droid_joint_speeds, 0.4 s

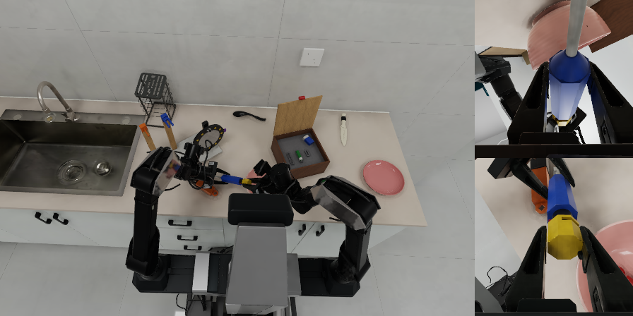R joints 46 113 -39 -40 14 7, 281 2 152, 42 75 -51, 78 -59 -22, 26. L joints -20 122 -51 -15 -49 -99, 327 88 98, 9 -84 -54, 88 -19 43, 29. Camera -172 47 1051, 53 0 -85, 2 -100 2

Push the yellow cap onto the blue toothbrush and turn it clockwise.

[0.01, 0.07, -0.04, -0.03, -0.01, 0.01, 1.00, 0.00, 0.00, 0.00, 0.00, 0.00, 0.00, 1.00]
